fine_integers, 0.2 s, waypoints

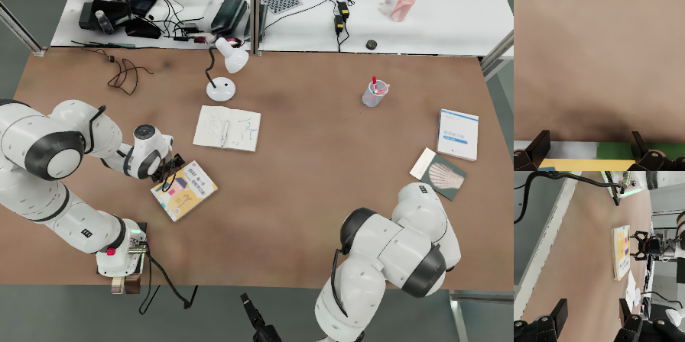R -222 13 155, 77 47 -44, 37 25 90, 61. L 273 356 10, -5 -2 -100, 62 -78 -1, 89. Camera -180 -2 1216, 37 -1 -93, 1 -100 2
-22171,1319,15452,11012,20158,12332,6141,27256,35627,1025,29600,10390,-818,8880

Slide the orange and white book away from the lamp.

-21824,3238,10264,11472,19865,12306,6689,23667,32411,926,29507,10509,-555,8880
